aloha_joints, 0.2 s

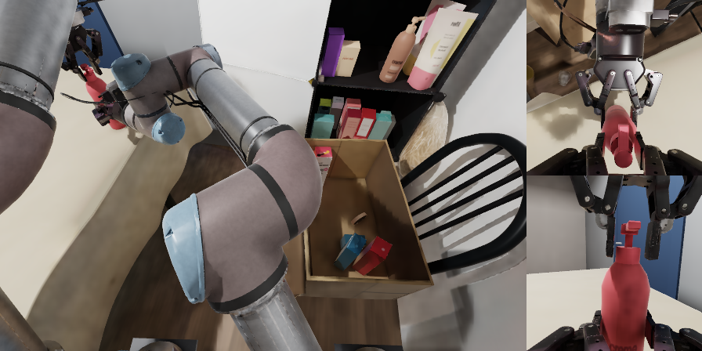R joints 125 -39 42 8 69 -3, 654 473 96, 56 81 -18, 83 -56 0, 49. L joints 96 -61 47 -74 -87 312, 659 472 183, -3 5 -100, -82 57 6, 37. Camera 72 -12 559, 57 3 -82, 2 -100 -2
[1.683, -1.060, 0.826, -1.299, -1.522, 5.440, 0.42, 2.174, -0.685, 0.726, 0.138, 1.209, -0.056, 0.56]

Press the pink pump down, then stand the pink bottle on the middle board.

[1.683, -1.047, 0.760, -1.247, -1.523, 5.440, 0.42, 2.174, -0.685, 0.726, 0.138, 1.209, -0.056, 0.12]
